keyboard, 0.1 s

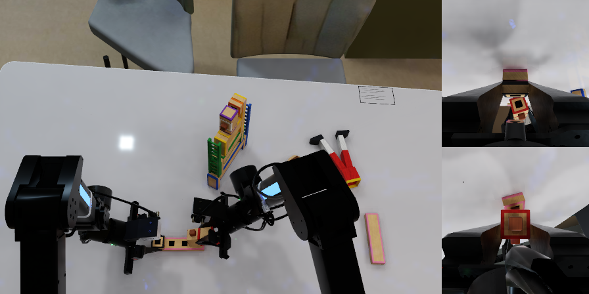R -40 976 322, -72 67 -16, -2 -26 -97, 31. L -147 1002 313, 71 70 2, -1 -2 100, 31. Camera 1023, 1 86 50, 100 -1 0

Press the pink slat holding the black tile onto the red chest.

R> d1 f1 s1 i2 j2 x31 L> x31
